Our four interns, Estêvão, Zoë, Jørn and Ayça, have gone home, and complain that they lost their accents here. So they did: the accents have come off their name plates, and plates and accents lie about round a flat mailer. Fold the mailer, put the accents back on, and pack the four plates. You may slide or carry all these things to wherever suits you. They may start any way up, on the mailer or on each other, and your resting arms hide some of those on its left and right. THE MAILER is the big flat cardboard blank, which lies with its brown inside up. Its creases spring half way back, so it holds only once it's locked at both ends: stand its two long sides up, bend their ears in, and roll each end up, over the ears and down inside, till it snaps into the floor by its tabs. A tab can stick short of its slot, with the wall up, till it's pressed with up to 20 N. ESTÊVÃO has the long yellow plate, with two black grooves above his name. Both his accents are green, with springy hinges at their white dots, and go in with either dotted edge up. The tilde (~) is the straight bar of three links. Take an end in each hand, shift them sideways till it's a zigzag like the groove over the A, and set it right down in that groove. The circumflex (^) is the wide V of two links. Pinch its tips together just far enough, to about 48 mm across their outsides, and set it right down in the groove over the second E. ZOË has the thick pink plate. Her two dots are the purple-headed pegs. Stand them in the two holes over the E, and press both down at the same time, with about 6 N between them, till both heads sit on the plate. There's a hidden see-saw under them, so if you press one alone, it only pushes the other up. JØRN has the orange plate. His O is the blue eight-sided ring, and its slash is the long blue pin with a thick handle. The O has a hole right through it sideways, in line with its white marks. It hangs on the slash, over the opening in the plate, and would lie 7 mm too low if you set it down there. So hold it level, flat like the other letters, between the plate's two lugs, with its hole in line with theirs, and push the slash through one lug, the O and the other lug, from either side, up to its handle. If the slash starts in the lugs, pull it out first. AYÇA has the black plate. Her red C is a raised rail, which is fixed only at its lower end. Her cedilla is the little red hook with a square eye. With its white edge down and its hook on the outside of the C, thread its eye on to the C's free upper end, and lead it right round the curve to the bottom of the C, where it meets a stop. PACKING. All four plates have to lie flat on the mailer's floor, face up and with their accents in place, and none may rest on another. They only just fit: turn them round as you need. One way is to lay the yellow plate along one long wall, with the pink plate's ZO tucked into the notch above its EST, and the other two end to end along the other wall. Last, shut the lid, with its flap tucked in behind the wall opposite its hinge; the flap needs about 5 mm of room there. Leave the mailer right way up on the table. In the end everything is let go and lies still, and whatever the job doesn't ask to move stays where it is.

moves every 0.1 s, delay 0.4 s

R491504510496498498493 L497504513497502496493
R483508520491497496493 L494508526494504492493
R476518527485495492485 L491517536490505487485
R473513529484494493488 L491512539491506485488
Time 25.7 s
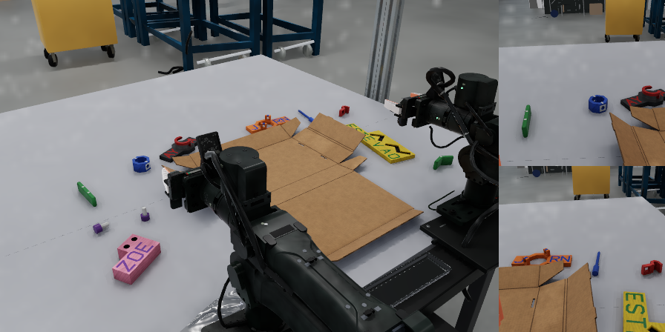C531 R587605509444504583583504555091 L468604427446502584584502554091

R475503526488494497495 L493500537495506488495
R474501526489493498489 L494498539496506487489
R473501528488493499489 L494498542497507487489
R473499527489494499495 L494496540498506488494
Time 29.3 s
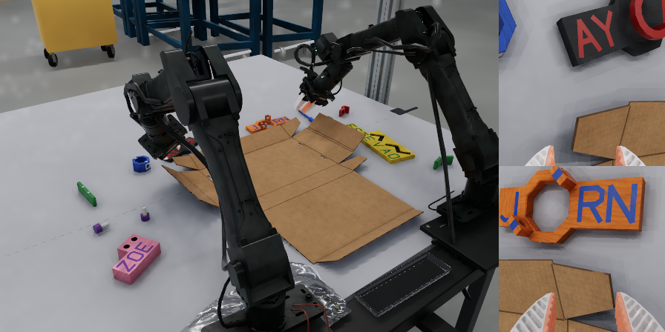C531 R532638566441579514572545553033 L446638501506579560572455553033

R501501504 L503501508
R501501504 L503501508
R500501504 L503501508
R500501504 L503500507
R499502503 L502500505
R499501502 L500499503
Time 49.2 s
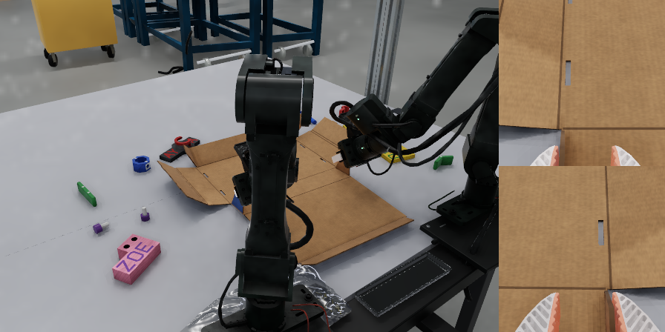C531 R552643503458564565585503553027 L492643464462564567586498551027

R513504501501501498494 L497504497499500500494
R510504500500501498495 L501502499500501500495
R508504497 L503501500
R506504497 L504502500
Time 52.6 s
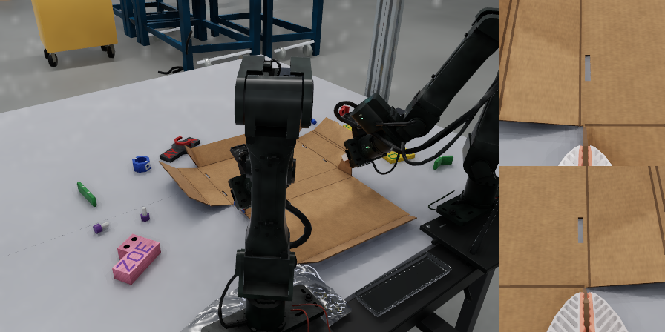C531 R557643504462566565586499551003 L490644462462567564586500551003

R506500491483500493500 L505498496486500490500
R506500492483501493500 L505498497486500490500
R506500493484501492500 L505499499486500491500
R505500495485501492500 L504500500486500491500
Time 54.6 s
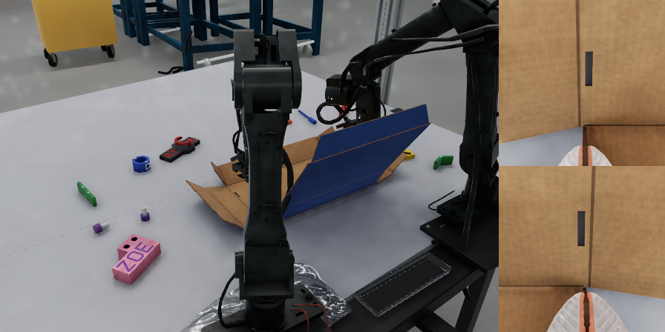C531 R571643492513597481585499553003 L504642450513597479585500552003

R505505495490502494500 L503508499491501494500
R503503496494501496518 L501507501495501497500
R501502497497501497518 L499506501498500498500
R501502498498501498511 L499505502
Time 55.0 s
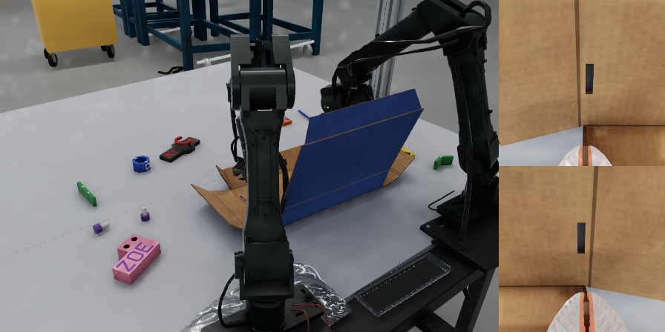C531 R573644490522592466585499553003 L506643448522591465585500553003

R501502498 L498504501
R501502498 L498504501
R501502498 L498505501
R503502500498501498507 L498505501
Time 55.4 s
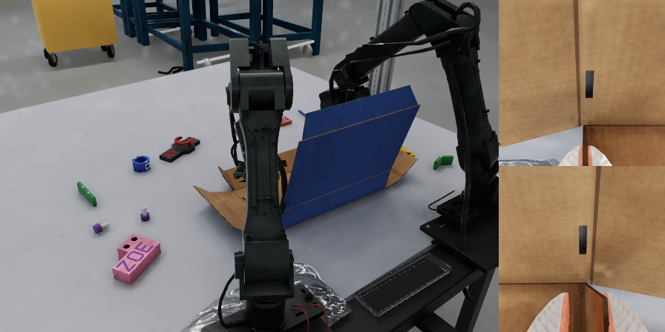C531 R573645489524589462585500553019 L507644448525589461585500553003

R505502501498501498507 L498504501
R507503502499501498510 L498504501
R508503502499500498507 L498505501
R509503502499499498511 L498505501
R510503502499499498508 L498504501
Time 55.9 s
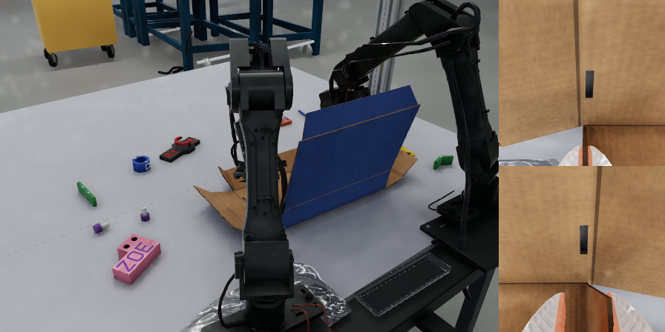C531 R574645490524589461585500552026 L507644448525589461585500553003

R509501502501499499500 L498505501
R507499501503498500500 L498505501
R504493503509498503500 L498505501
R502487506514498506500 L498504501
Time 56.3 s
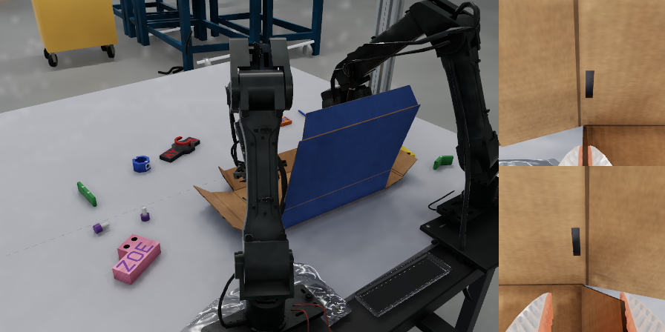C531 R574645491523589461586501551040 L507644448525589461585500553003

R501482509518499508500 L498504501
R501482509519500507500 L498504501
R501478512515500506500 L498504501
R501473514511499505500 L498504501
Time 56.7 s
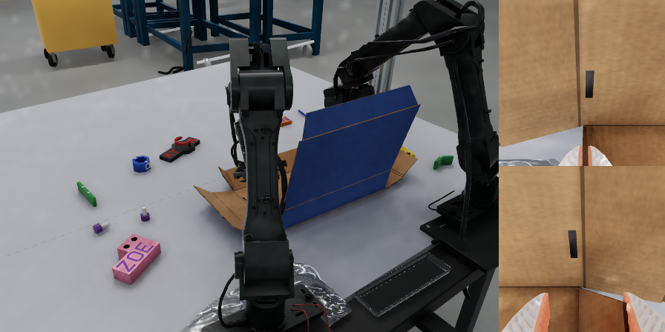C531 R574643492517593466586503551040 L507644448525588461585500553003

R496478524504495507500 L499503501
R490481535499492510500 L499502501
R492489531497492508500
R490496528494489509500
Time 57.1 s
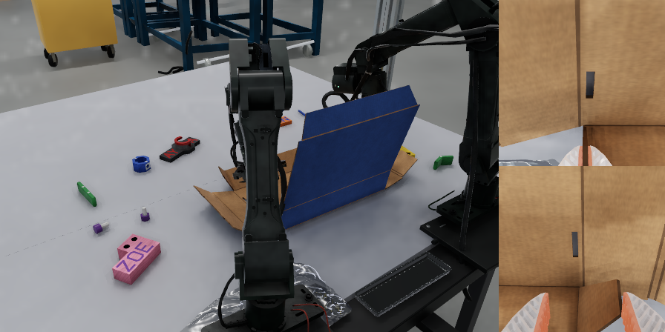C531 R572635496506598482585505552040 L507644448526588460584500554003

R487497528493487511500
R488497526495489511500
R487497527495488513495
R486496529495487515495
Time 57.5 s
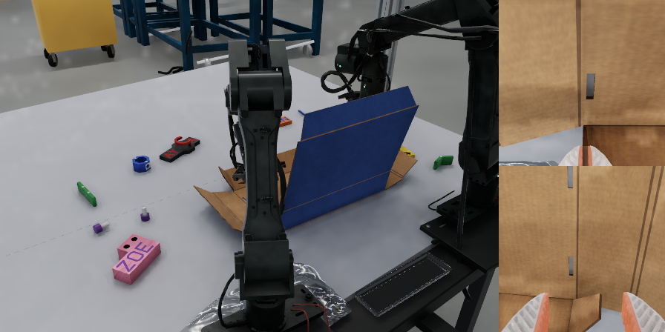C531 R569629507497598482582512556040 L507645448526588460584500554003

R487498525496489513500
R488500523497489513500
R487500521497490512500
R488501522498491512500
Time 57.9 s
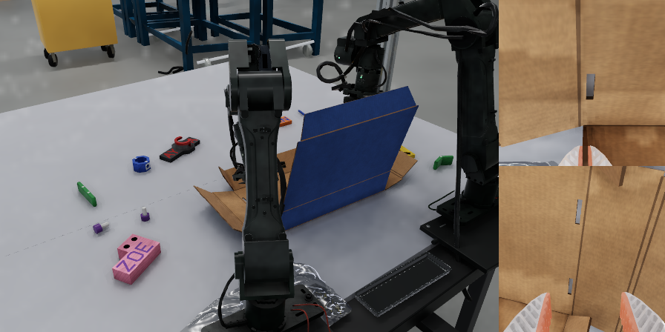C531 R565627518486596478574525562036 L507645448526588460584500554003

R492503515498493509500
R494508509498494507500
R495512505498496505500
R497514504497497503500
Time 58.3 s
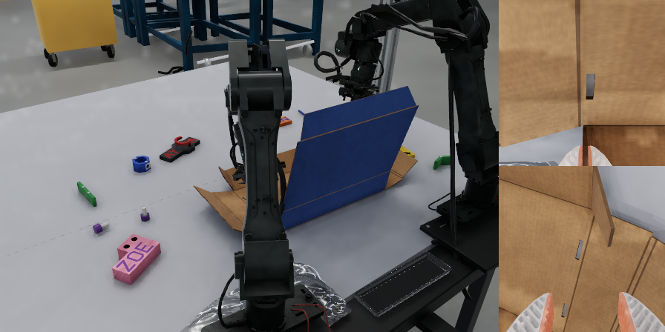C531 R561626526476594475565535568036 L507645448526588460585500553003

R497514504498498502500
R498515505498498502500
R498514505499498502500
R499514504498498502500
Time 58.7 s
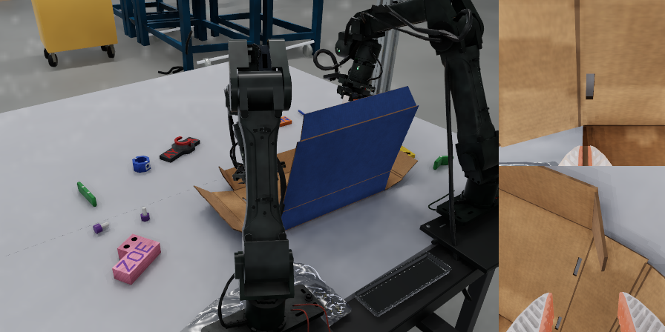C531 R560628529471592473559539570036 L507645448526588460585499553003

R499514503498499502500
R500512502
R501510500
R501509498497499500500
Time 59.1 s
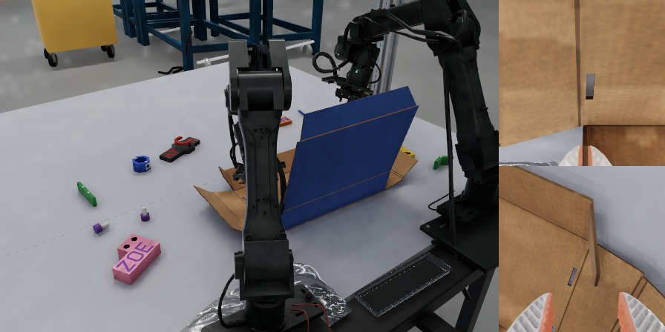C531 R559630530470591473557540571036 L507645448526588460585499553003

R501509498497499500500
R501509498497500499500
R501509498
R502509498
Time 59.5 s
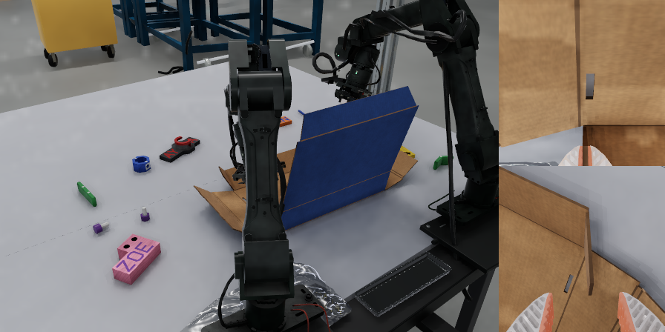C531 R559631531469591474557540572036 L507645448526588460585499553003

R502509498
R502509498
R502509498
R501509498497500499500
R501508498
R501505499
R501503499
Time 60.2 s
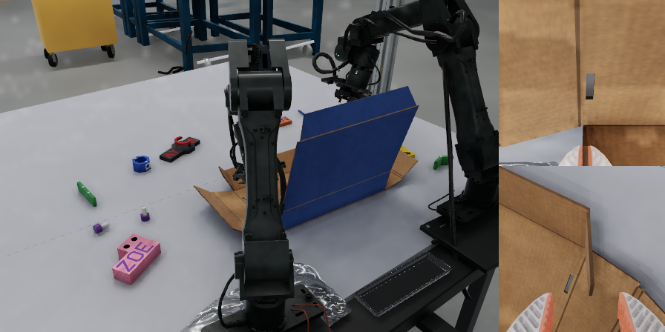C531 R559631531469591473556541572036 L507645448526588460585499553003

R501503499
R501503499
R501503499
R501503499
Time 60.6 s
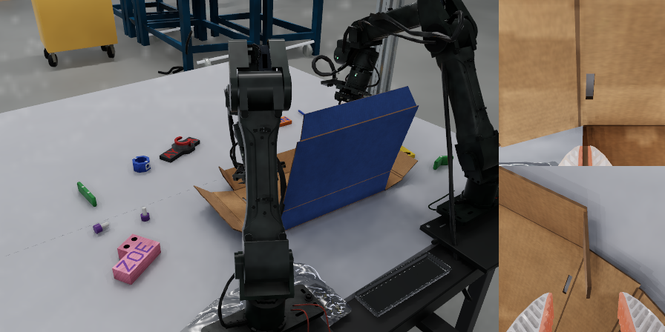C531 R559633531469591472557541571036 L507645448526588460585499553003

R501503499
R500502499
R501502499
R501502499
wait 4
R500501499
R500501499
hold
hold
hold
R498504497501500499500
R495507495502501498500
R494510494
R495509494
R493510493501501498495
R493511492501501498495
R493511492501501498494
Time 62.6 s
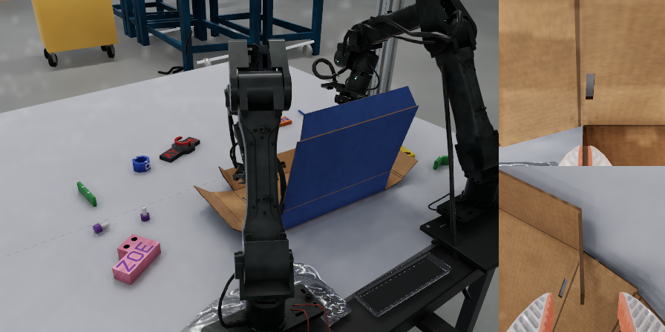C531 R559635531469591472557542571036 L507645448526588460585499553003

R493511492
R493510493
R494509494
R495509494
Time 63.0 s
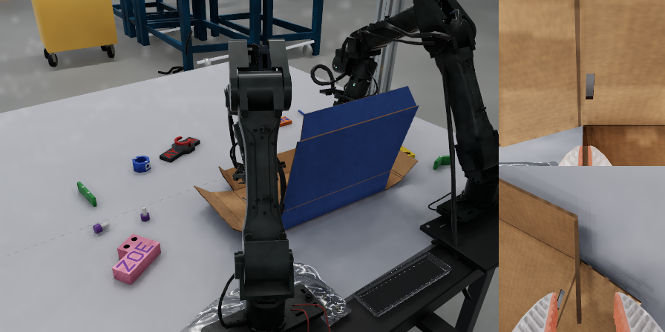C531 R558639530468591473557541571030 L507645448526588460585499553003

R495508494
R496507494
R496506495
R496504495500500498495
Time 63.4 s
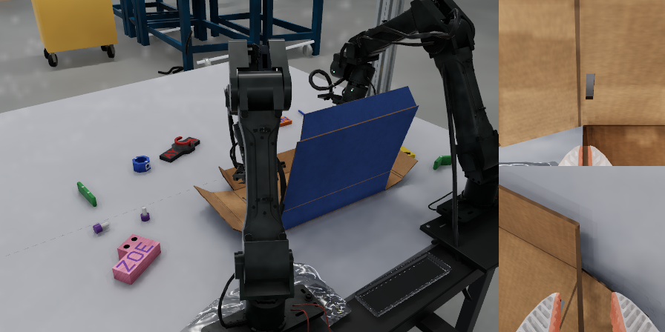C531 R557642529468591473557541571028 L507645448526588460585499553003

R496503495500500498495
R497502496500500498490
R497502496500500498490
R497502496500500498491
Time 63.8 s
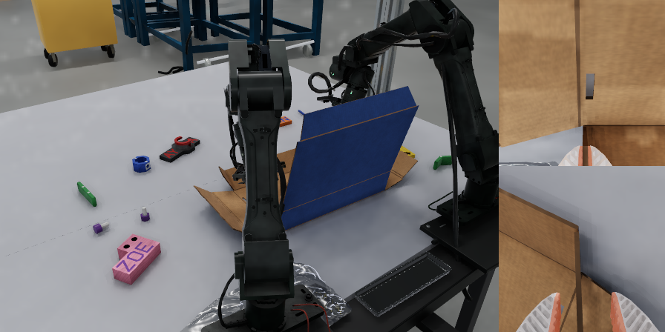C531 R556644528468591473558541571027 L507645448526588460585499553003

R497502496500500498493
R497502496500500498494
R497502496500500498495
R498502497
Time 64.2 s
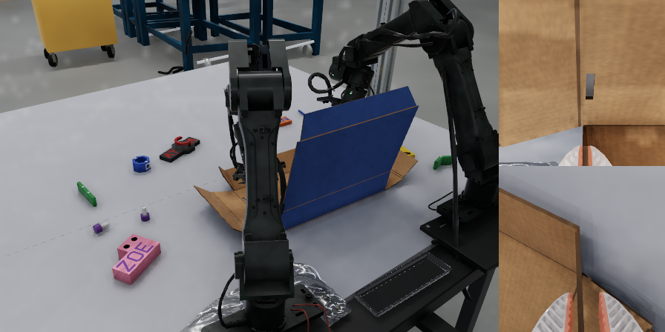C531 R556644528468591473558541571012 L507645448526588460585499553003

R500503499
R500503499
R500503499
R500503499
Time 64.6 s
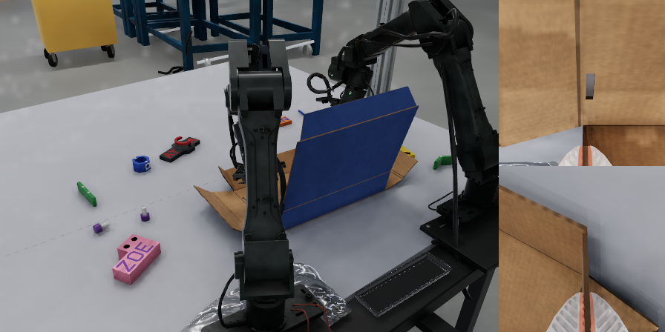C531 R555644527468591473558542570003 L507645448526588460585499553003

R500503499
R500503499
R500503499
R500502499502500497500
R500502498503502495500
R498502497504505492500
R497501496506508489500
R497501496508509487500
R497502496509510486500
R497502496509511486500
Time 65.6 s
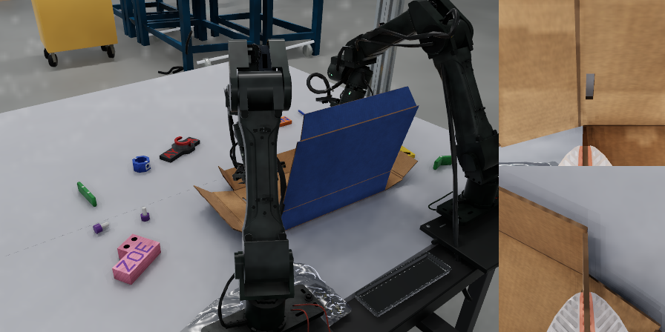C531 R555643527470592474561539569003 L507645448526588460585499553003

R498502496509512486500
R498502496509512486500
R498502496508512486500
R498503497508511487500
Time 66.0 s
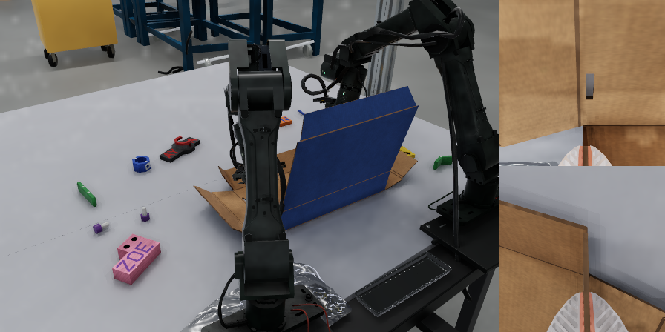C531 R554643526480597484572525565003 L507645448526588460585499553003

R497503497508511487500
R498503498506509489500
R499503499504507492500
R500503499505505497500
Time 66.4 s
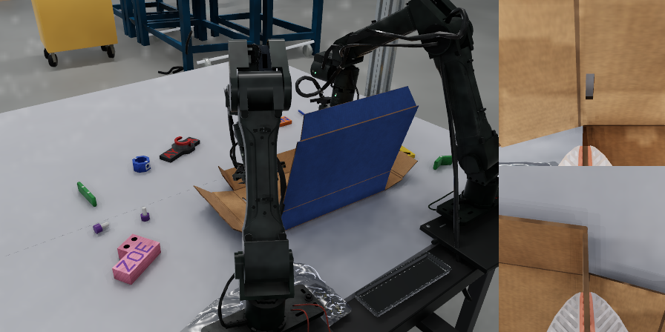C531 R553643525491599493580512559003 L507645448526588460585499553003

R501503498507503501500
R503503496511502504500
R504503495513502506500
R504503495514502507500
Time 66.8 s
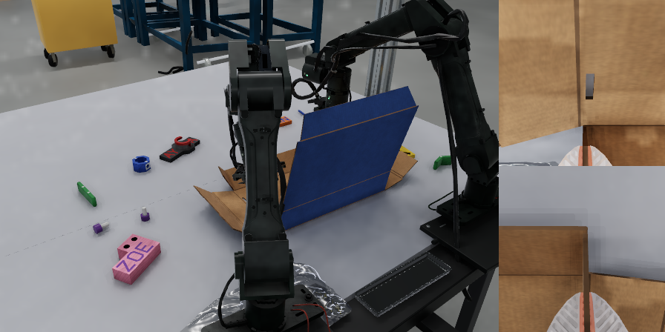C531 R552642525500600501585500552003 L507645448526588460585499553003

R504503495515502507500
R503504496510502504500
R504504498504502501500
R503503499
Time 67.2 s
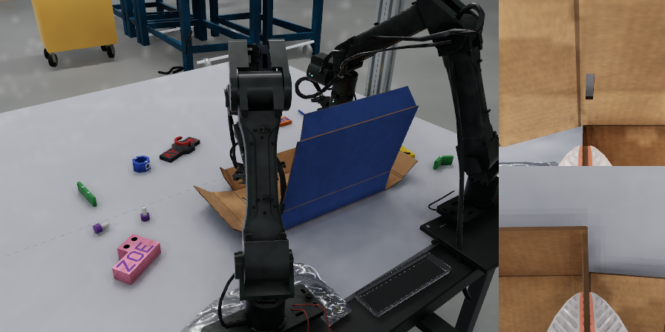C531 R553642523492599515586499552003 L507645448526588460585499553003

R503503499
R503503499
R502503499
R503504499
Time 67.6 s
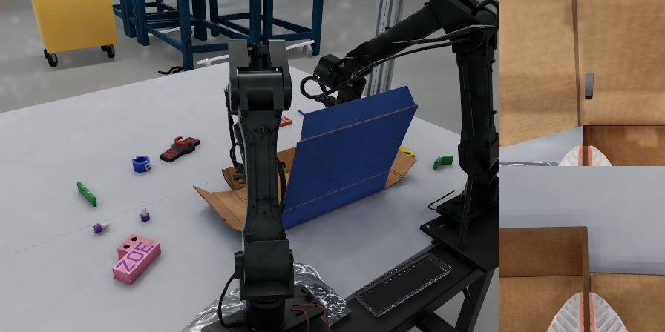C531 R553642522488597523586499551003 L507645448526588460585499553003

R503504499
R503503499
R503504499
R503504499
R503504499
R503504499
R504504497505501503500
R505504495510501506500
R505504495511502506500
R506504495510502505500
R505504497506502502518
R505504498502503500518
R503501500500502500511
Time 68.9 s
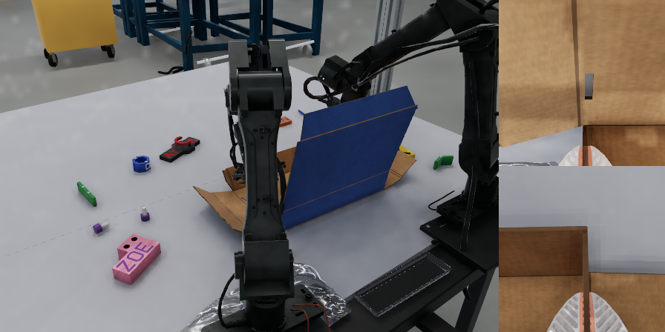C531 R553642521482594530585499552003 L507645448526588460585499553003

R501497502
R501497502
R501497502
R503497504502502500507
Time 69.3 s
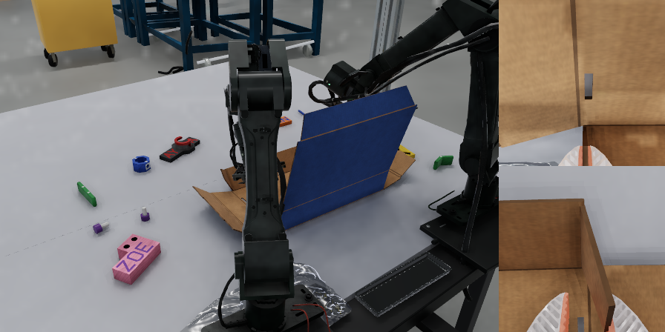C531 R554644520480592535586500551019 L507645448526588460585500553003

R506497505502502500507
R507497507502502500510
R507496508502501501507
R507494509502501501510
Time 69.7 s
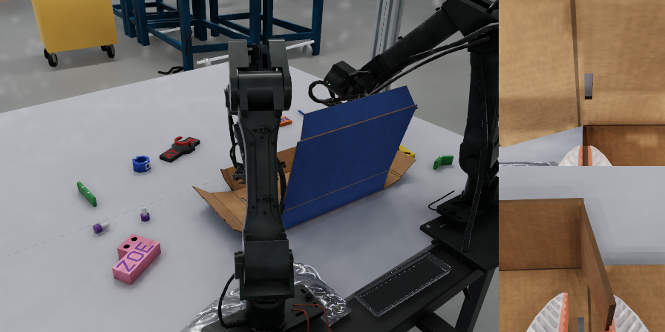C531 R555644520480592535586499551021 L507645448526588460585500553003

R508494509502501501508
R505490507
R503487504
R503477503
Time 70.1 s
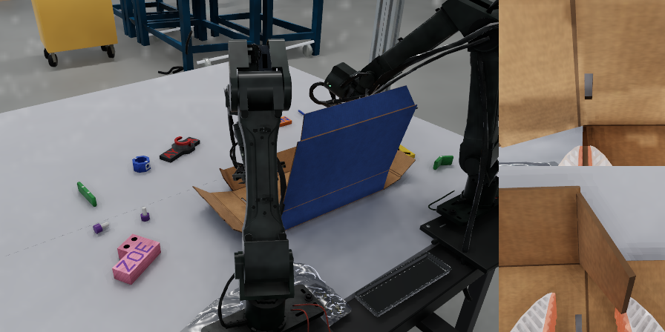C531 R556645520481592535586499550036 L507645448526588460585499553003

R503469502503499502500
R501461504503499503500
R498458506504499503500
R503463507499497501500
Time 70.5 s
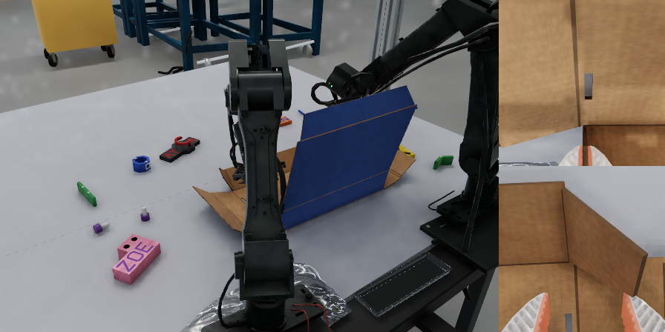C531 R557645520482592534587499550040 L507645448526588460585499553003

R510471505493495499500
R516478504488493499496
R516481502485491500500
R516485500483489503495
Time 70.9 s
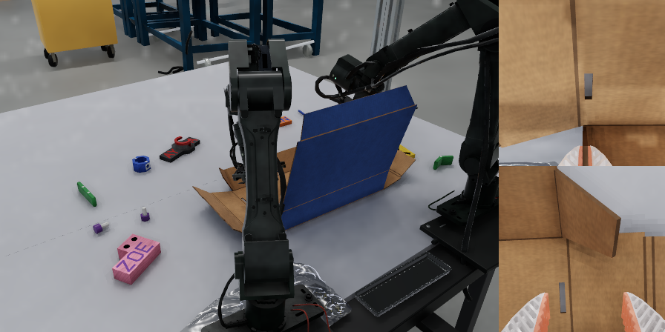C531 R560639517485594531587497550040 L507645448526588460585499553003

R516489498481489505500
R517490497480489508500
R516489497481490511500
R515489497482491515495
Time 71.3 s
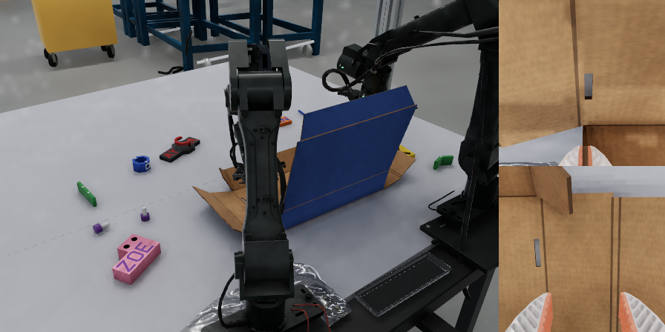C531 R570634515492599511585501553035 L507645448526588460585499553003

R515489496483492517495
R515489497484494520495
R514489498486495522500
R514489499488497525500
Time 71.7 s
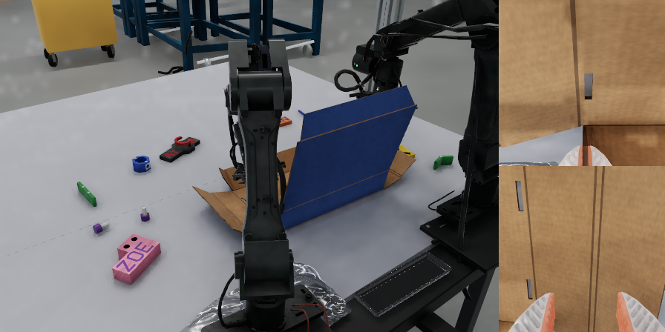C531 R579634512488598485582518555032 L507645448526588460585499553003

R514489499490499526500
R514489500493501528500
R514490499494502528500
R514498497496503527500
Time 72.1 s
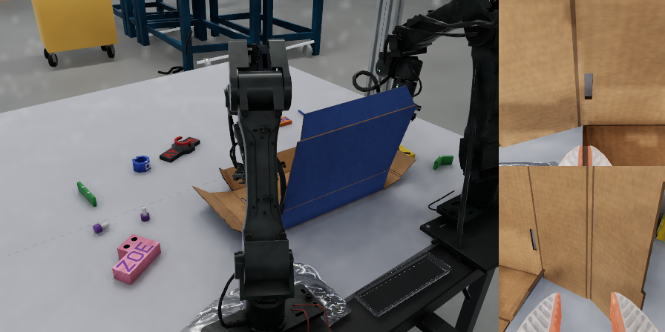C531 R587633509476591466578539548027 L507645448526588460585499553003

R512505496498503525500
R509507497500503522500
R505506499502503517500
R502505501503502513500
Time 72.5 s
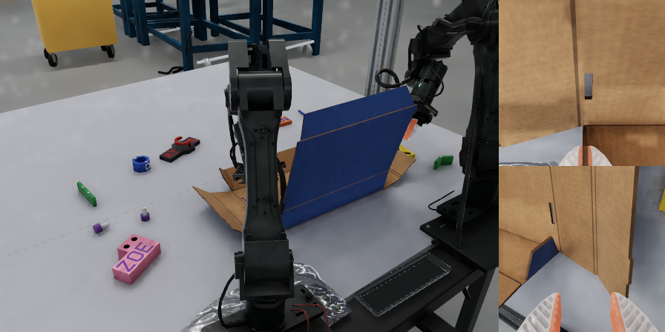C531 R595632508452576456568564536027 L507645448526588460585499553003

R501505502504502510500
R502505502503502508500
R502505502502502508500
R503505503502502507500
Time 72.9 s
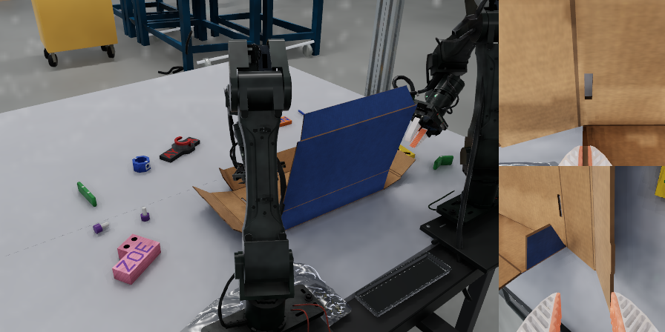C531 R598635506440567455559574531027 L507645448526588460585499553003

R503506503502503507500
R502503503503502506500
R501500503503502505500
R500498503503501504500
